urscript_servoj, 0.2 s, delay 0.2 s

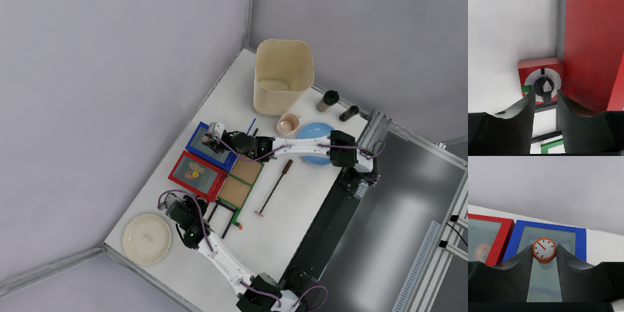R joints 27 136 106 17 12 3, 620 -30 154, 95 25 -20, 25 -97 0, 30. L joints -7 131 109 -42 10 -17, 512 204 55, 42 -22 -88, 7 -96 27, 29. Camera 405 95 986, 10 -15 -98, -84 -54 0
servoj([0.4684, 2.3725, 1.8452, 0.3049, 0.2065, 0.0525]) # right
rq_move(167) # right
servoj([-0.1241, 2.2934, 1.9096, -0.7254, 0.1723, -0.2944]) # left
rq_move(171) # left

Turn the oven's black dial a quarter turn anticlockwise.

servoj([0.4685, 2.3744, 1.8528, 0.2909, 0.2068, 0.0516]) # right
rq_move(101) # right
servoj([-0.1277, 2.2933, 1.9133, -0.7298, 0.1701, -0.2974]) # left
rq_move(244) # left
